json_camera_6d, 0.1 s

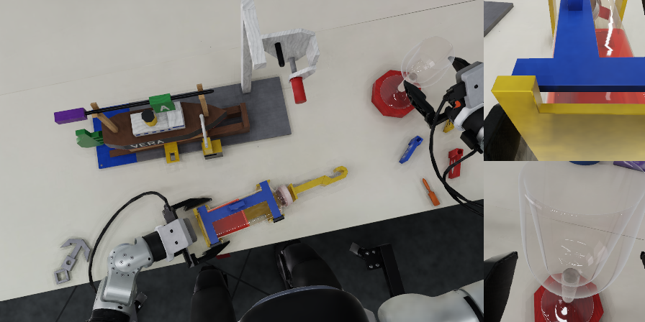R 313 -144 736, -43 -74 52, 88 -47 7, 81. L -50 113 809, 86 -30 41, 39 90 -17, 78. Camera 844, 0 -19 -98
{"right": {"position": [0.313, -0.144, 0.736], "rotation": [-0.193, -0.484, -0.853, 0.880, -0.470, 0.068], "gripper": 0.081}, "left": {"position": [-0.050, 0.113, 0.809], "rotation": [0.321, -0.311, -0.895, 0.393, 0.903, -0.174], "gripper": 0.078}}

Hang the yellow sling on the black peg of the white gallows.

{"right": {"position": [0.311, -0.140, 0.730], "rotation": [-0.176, -0.478, -0.861, 0.879, -0.471, 0.082], "gripper": 0.082}, "left": {"position": [-0.047, 0.115, 0.811], "rotation": [0.321, -0.311, -0.894, 0.387, 0.905, -0.176], "gripper": 0.049}}
